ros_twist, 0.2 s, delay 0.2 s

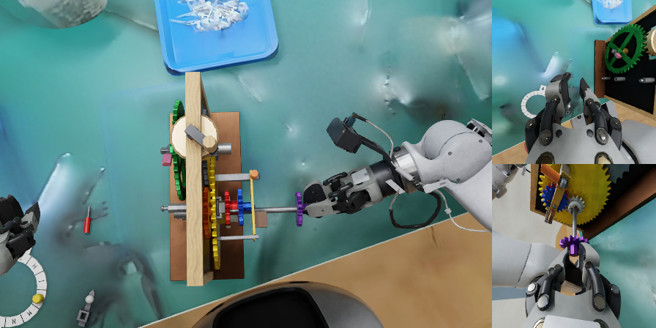R 277 -116 126, -6 98 -19, 52 -13 -84, 18. L 383 283 231, 55 -35 -76, -26 -93 25, 15. Camera 233 5 946, 17 -5 -98, -30 -96 0

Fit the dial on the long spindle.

right_twist: {linear: {x: 0.008, y: 0.027, z: 0.001}, angular: {x: 0.00, y: 0.00, z: 0.00}}
right_gripper: {position: 0.014}
left_twist: {linear: {x: 0.000, y: 0.000, z: 0.000}, angular: {x: 0.00, y: 0.00, z: 0.00}}
left_gripper: {position: 0.015}
